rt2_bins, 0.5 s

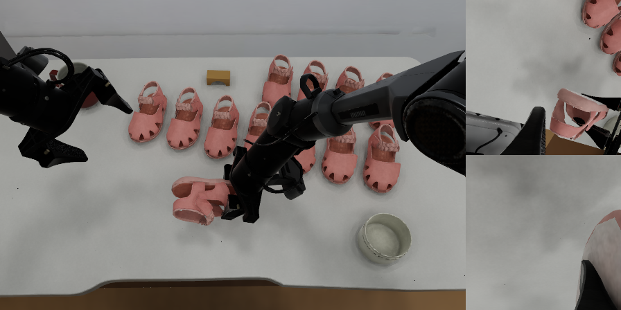R 259 26 97, -17 44 -88, -99 -9 15, 40. L 306 210 272, 24 -42 -87, 50 -72 48, 94. Camera -8 24 712, 52 -1 -86, -3 -100 0

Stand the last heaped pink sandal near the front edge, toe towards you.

0 136 102 134 145 173 76 255 129 72 118 133 120 94 13
